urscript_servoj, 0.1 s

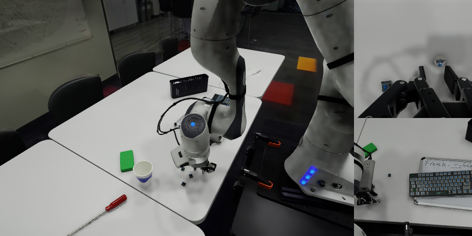R joints 17 39 -5 -141 -80 163 -1, 350 68 19, 4 -34 -94, -100 -6 -2, 34. Camera 154 567 689, 41 -68 -60, -87 -50 -2
servoj([0.2975, 0.6745, -0.0910, -2.4567, -1.4040, 2.8434, -0.0246])
rq_move(157)

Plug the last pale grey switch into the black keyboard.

servoj([0.2840, 0.6733, -0.0799, -2.4692, -1.3619, 2.8333, -0.0648])
rq_move(158)
